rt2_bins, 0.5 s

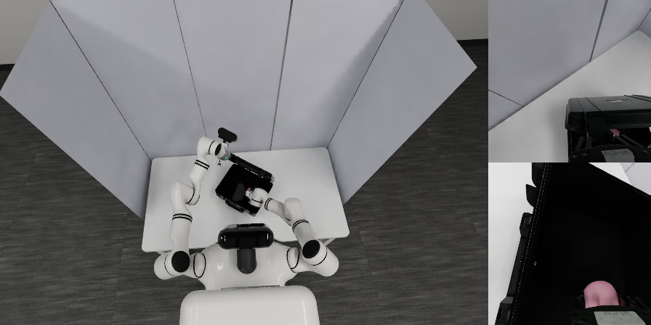R 462 -50 49, 47 6 -88, 82 -40 41, 53. L 536 47 333, 33 -21 -92, -54 -84 0, 22. Camera -132 10 1512, 48 -2 -88, -5 -100 0

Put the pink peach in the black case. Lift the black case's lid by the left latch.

0 128 128 125 128 128 128 201 128 128 128 128 128 128 255
